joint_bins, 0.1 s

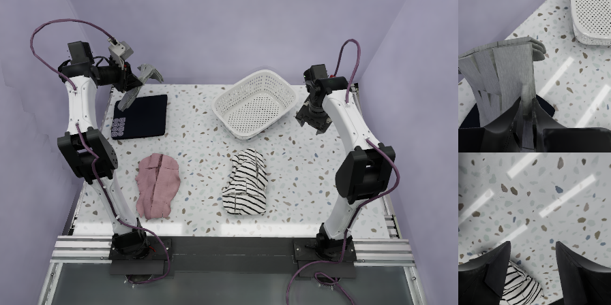R joints 10 105 101 -69 17 44, 381 -271 186, 31 -25 -92, -61 -80 2, 55. L joints 16 122 124 -52 54 43, 522 332 259, 59 -66 -45, -74 -68 2, 9. Camera -163 11 970, 49 0 -87, 1 -100 0

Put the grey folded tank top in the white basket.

128 128 128 128 128 128 166 128 128 129 130 128 124 0
